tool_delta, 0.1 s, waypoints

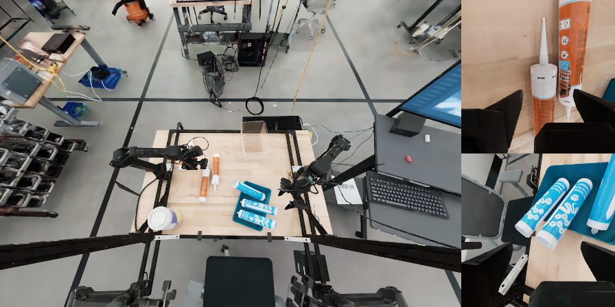R 266 826 108, -48 73 -49, -12 50 86, 79. L -201 940 329, 38 92 -7, 92 -39 -8, 60. Camera 1031, -1 91 42, 100 1 0

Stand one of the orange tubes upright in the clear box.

R500500499499499500501 L501500500500500501499
